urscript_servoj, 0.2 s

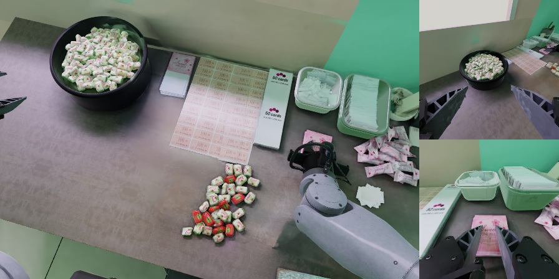R joints -51 -40 3 -92 80 -11 -45, 491 -213 18, 83 -4 -56, -4 -100 0, 23. L joints 152 -21 -138 -84 -54 4 -52, 363 487 198, 70 -43 -57, -52 -85 0, 83. Camera 102 -29 846, 37 10 -92, 26 -97 0
servoj([-0.8962, -0.6984, 0.0443, -1.6134, 1.3904, -0.1996, -0.7799]) # right
rq_move(185) # right
servoj([2.6602, -0.3738, -2.4129, -1.4603, -0.9421, 0.0727, -0.9000]) # left
rq_move(0) # left

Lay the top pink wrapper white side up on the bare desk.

servoj([-0.9019, -0.6918, 0.0426, -1.6266, 1.3894, -0.2005, -0.7879]) # right
rq_move(188) # right
